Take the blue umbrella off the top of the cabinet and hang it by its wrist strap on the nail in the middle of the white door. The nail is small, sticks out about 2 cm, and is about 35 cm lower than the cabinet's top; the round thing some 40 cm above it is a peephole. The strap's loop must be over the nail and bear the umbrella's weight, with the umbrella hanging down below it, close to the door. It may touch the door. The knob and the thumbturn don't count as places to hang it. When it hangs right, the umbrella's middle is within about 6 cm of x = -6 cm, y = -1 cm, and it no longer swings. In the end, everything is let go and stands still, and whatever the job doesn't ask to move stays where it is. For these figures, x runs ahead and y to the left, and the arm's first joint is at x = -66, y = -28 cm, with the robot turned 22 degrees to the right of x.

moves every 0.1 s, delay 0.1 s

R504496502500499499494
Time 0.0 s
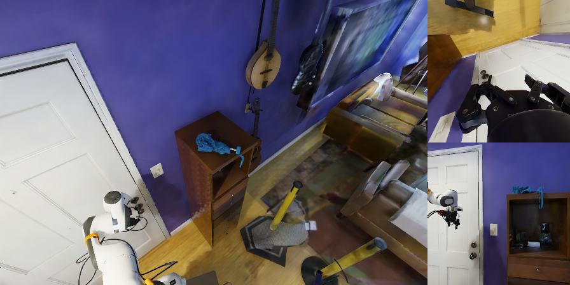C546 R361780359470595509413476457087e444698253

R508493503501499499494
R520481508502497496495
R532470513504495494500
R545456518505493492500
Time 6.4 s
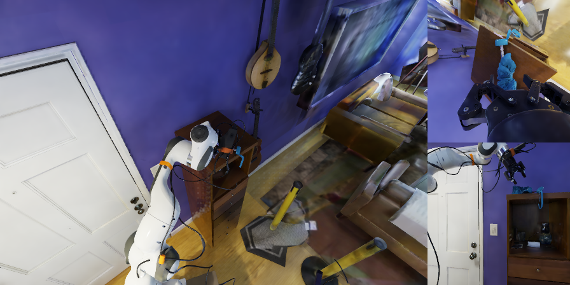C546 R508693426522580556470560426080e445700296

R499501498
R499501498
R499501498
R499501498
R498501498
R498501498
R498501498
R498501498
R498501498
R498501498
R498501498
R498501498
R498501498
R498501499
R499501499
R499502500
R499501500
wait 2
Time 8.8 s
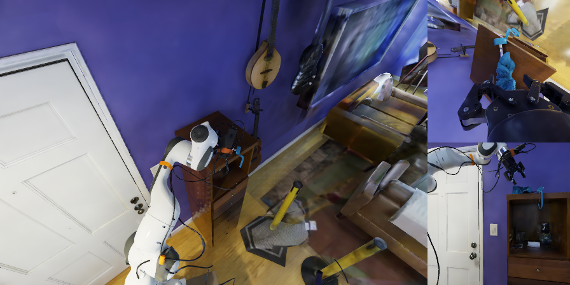C546 R507694426521580556471560425080e445699296

R487517525497502501500
R487520529497503501500
R492523530497503500500
R497523530498504500500
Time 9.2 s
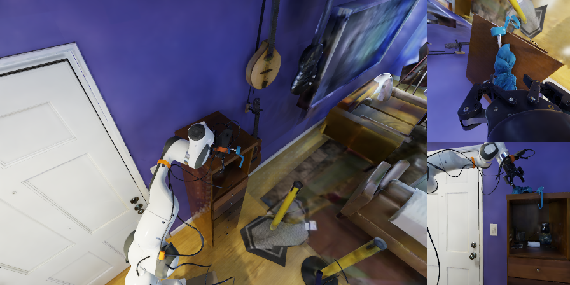C546 R501700431519582554470557423080e444700299

R504521528499503499500
R509518527501503499500
R512514524502503499500
R514512520502503499500
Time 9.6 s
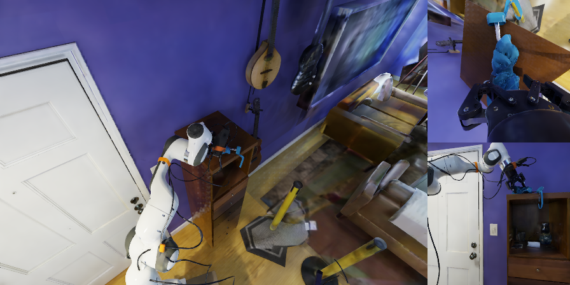C546 R499707436519584551469554422080e443702303

R514509516502503499500
R513506514502503499500
R511505512502502499488
R510504511502502499488
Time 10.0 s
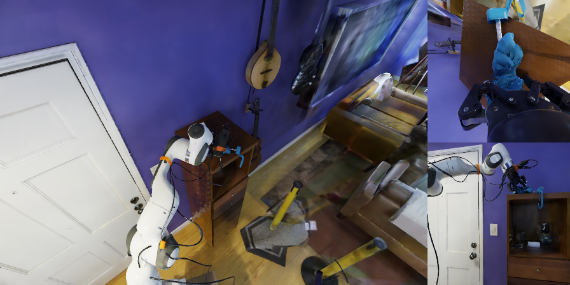C546 R500710439519584551469554422079e443703305

R510504510502502499460
R509507507500502500460
R509507507500502500460
R509508506499502500460
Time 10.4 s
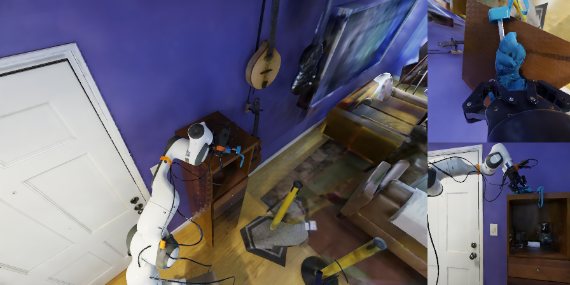C546 R501709440520583553469556423060e443703305

R509508506499502500460
R509508506499502499460
R508508506
R508507506
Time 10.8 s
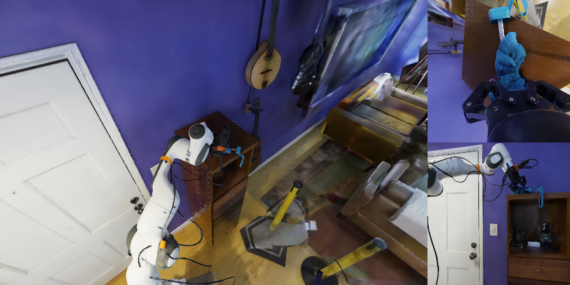C546 R501709440519583553469556424060e443703305

R508507506
R508507506
R506504504
R505502502
R500493496
R495485489
R488474482
R482464474
R480459473
R481457473
R487464478
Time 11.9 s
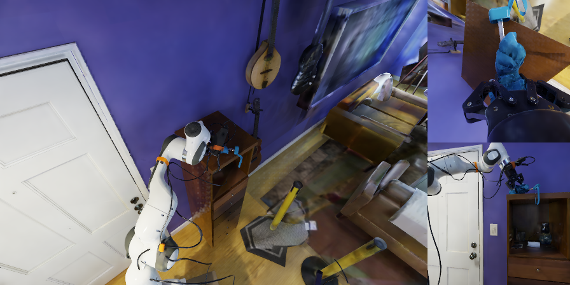C546 R497704435519584551468555422060e442702303

R492472483
R496480489
R498485493501502498490
R499486495501502498490
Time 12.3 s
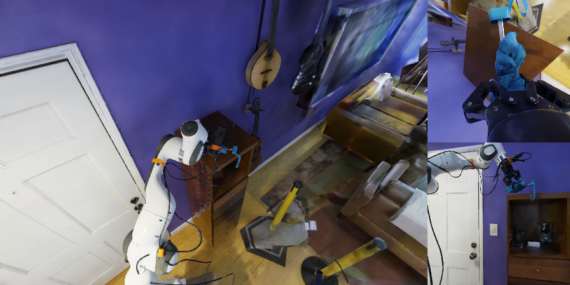C546 R494699431519584552468555423060e443700300

R499487495501502498490
R499487495501502498490
R499487495501502498490
R498488496
R498490497
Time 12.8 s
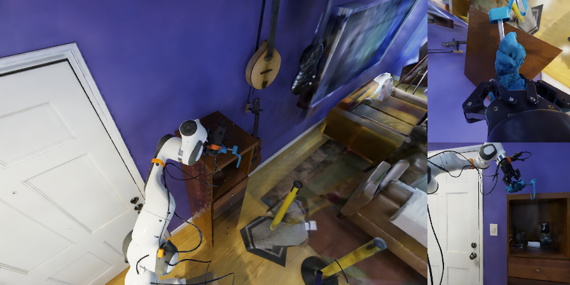C546 R494697431520583552468555423060e442700300

R499495498
hold
hold
R501502501
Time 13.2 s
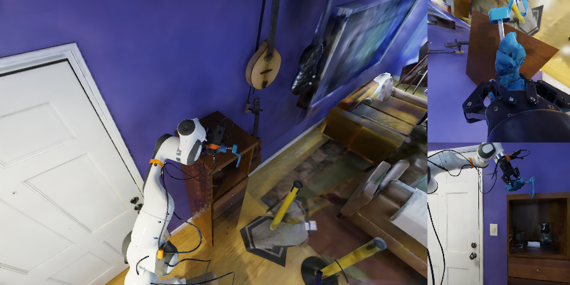C546 R494695430521583552468556424060e442700299

R501502501
R501502501
R501502501
R501502501
R501502501
R501502501
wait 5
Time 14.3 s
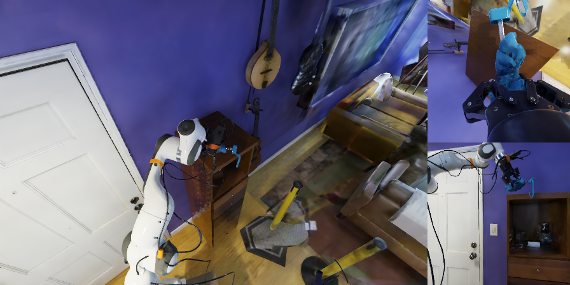C546 R494696430521583552468556424059e442700299

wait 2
R502502503
R504504505502499500490
R508511511505498502490
R512517517507497503490
R510515513506497503490
R508515511506496504490
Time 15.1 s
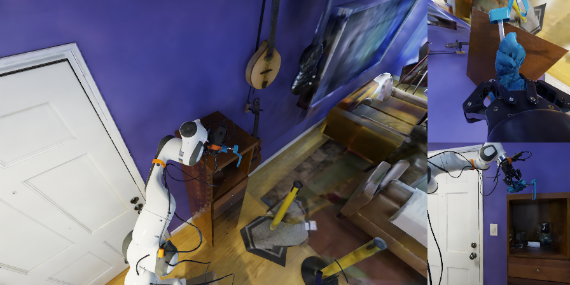C546 R496699433521581554467558425059e442700299

R506512510506496504490
R504510510506495505490
R503508508506495504490
R503507506505496503490
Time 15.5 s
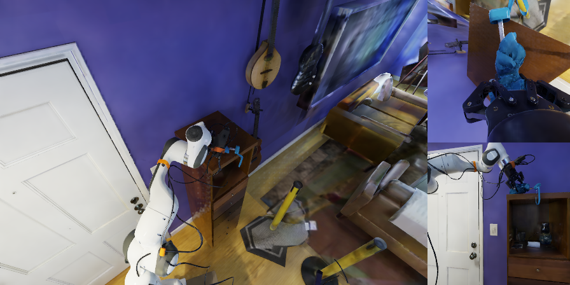C546 R499703437519580557467560427059e443700299

R502506505504497503490
R500505503503497503490
R500505503503497502490
R501505503503497502490
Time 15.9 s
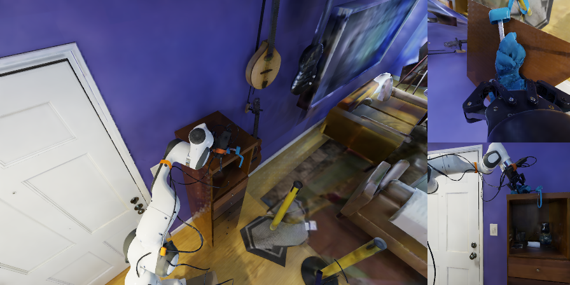C546 R500706438517579559467561428059e443700299

R500503503502497502490
R499502502502497502490
R499500502502497502490
R499500502502497502520
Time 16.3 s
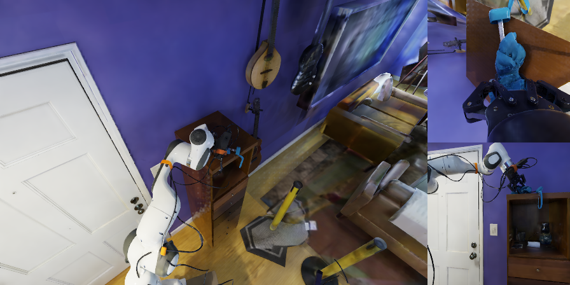C546 R500708439517579559467561428059e443700299

R499500502502497502520
R499500502502498502520
R499500502502498501513
R499501501502498501500
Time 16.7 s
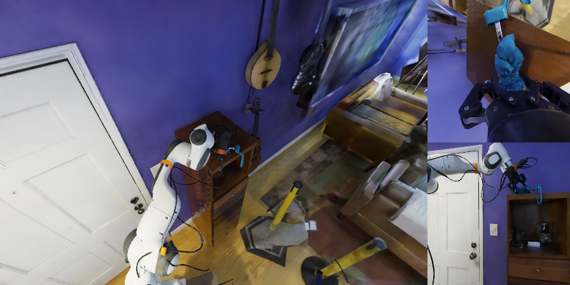C546 R500707439517579559467561428078e443700299

hold
R500503499
R500502498
R499500498
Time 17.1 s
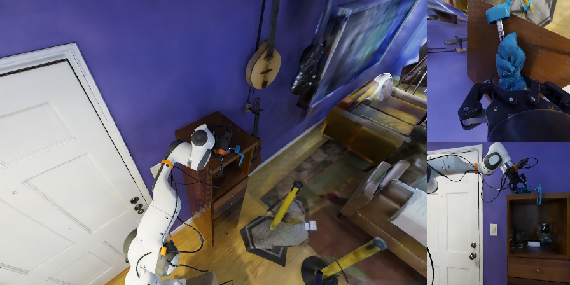C546 R501708440516578561468562429080e443700299

R499499498
R498499499
hold
R498501501
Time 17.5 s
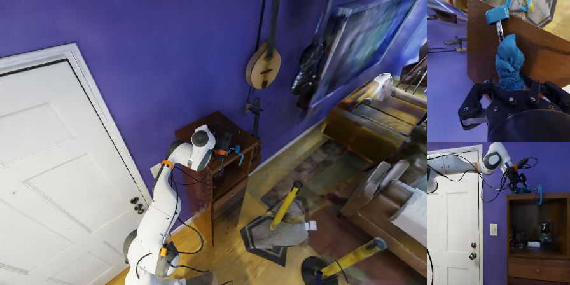C546 R501707439515578561468562429080e444700298

R498501501
R498500501
R498500501
hold
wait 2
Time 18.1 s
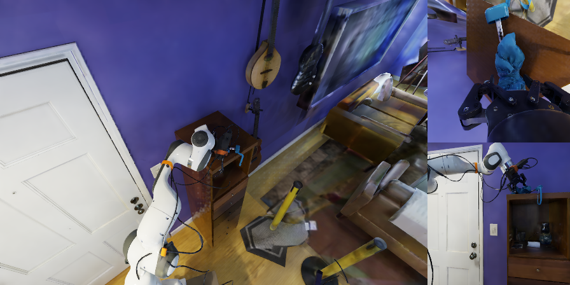C546 R500708439515578561468562428080e443700298

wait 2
R501501500498500500500
R502502501496500499500
R503504501493500497500
R504505503490500496500
R507505505488500494500
R511505507486501493500
